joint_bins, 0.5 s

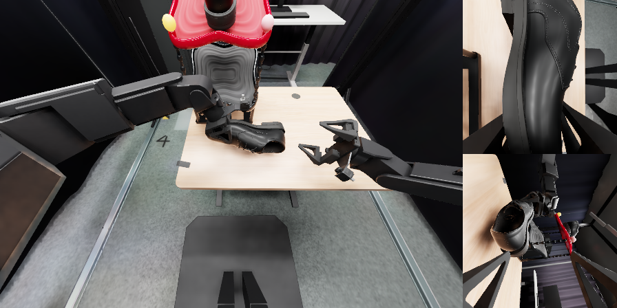R joints -47 70 95 -102 21 -44 -29, 458 -213 143, 39 91 11, 2 -12 99, 99. L joints 67 -31 -79 93 78 -31 -68, 506 35 94, -12 -41 -90, -99 2 12, 51. Torso joints 140. Base. Camera 218 27 449, 51 0 -86, -1 -100 0

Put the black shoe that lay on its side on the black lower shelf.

128 128 128 128 128 128 128 255 144 128 131 122 163 110 115 29 128 128 128 128
